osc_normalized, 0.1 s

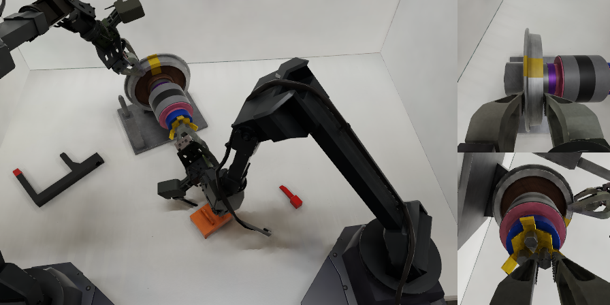R 357 35 122, 94 33 0, -12 33 94, 11. L 516 125 181, 14 -47 -87, -95 -30 1, 23. Camera -119 -3 715, 56 -8 -83, -15 -99 -1

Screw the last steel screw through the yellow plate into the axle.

[0.000, 0.000, 0.000, 0.277, 0.095, 0.003, 1.00, 0.000, 0.000, 0.000, 0.000, 0.000, 0.000, 0.99]
